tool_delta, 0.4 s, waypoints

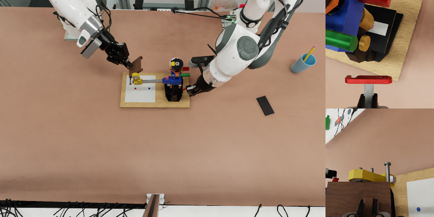R -149 677 432, 64 61 -46, -69 73 1, 13. L 137 740 322, -28 96 3, 93 27 26, 12. Camera 936, 0 95 32, 100 0 0

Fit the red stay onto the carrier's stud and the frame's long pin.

R500500500500500500487 L489431508505503505488
